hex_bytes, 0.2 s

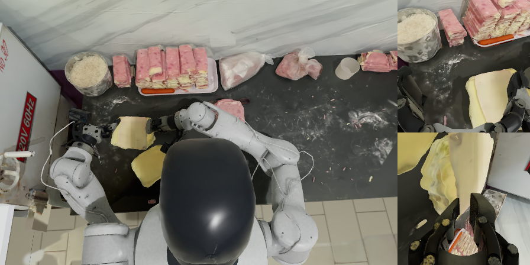R -204 1022 382, -87 49 -4, -49 -87 -2, 15. L -359 926 402, 23 27 94, 97 -1 -23, 120. Camera 1082, 0 94 34, 100 0 0

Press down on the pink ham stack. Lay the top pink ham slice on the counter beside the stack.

7FD8516C48507FE7F3D69800800800800800800000
